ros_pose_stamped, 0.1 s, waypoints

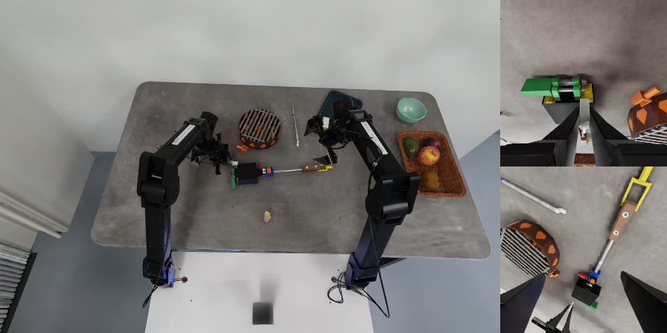R 428 -180 147, 23 40 -89, -86 -34 -37, 87. L 401 109 67, -1 -49 -87, 100 2 -2, 9. Camera -126 47 979, 49 -1 -87, 1 -100 2
right_pose: {position: {x: 0.4276, y: -0.1803, z: 0.1471}, orientation: {x: -0.818, y: 0.524, z: 0.014, w: 0.237}}
right_gripper: {position: 0.0875}
left_pose: {position: {x: 0.4011, y: 0.1093, z: 0.0673}, orientation: {x: 0.675, y: 0.693, z: -0.184, w: 0.174}}
left_gripper: {position: 0.0088}

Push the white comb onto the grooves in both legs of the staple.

right_pose: {position: {x: 0.4272, y: -0.1492, z: 0.1347}, orientation: {x: -0.810, y: 0.537, z: 0.030, w: 0.234}}
right_gripper: {position: 0.0876}
left_pose: {position: {x: 0.4041, y: 0.1287, z: 0.0506}, orientation: {x: 0.673, y: 0.693, z: -0.180, w: 0.184}}
left_gripper: {position: 0.0000}
